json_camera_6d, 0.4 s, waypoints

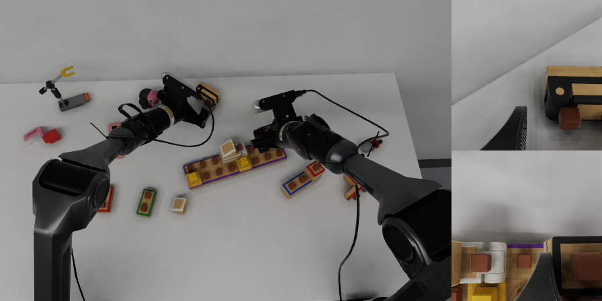R 112 -40 869, -17 -6 98, 94 -30 14, 63. L -74 -137 967, 52 -41 75, 80 55 -26, 89. Camera 853, 1 -43 -90
{"right": {"position": [0.112, -0.040, 0.869], "rotation": [-0.289, -0.951, -0.110, 0.942, -0.302, 0.143], "gripper": 0.063}, "left": {"position": [-0.074, -0.137, 0.967], "rotation": [0.304, -0.729, -0.613, 0.796, 0.548, -0.257], "gripper": 0.089}}

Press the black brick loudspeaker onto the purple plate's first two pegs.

{"right": {"position": [0.112, -0.037, 0.876], "rotation": [-0.279, -0.955, -0.101, 0.946, -0.292, 0.141], "gripper": 0.052}, "left": {"position": [-0.074, -0.136, 0.967], "rotation": [0.304, -0.729, -0.613, 0.796, 0.548, -0.257], "gripper": 0.089}}
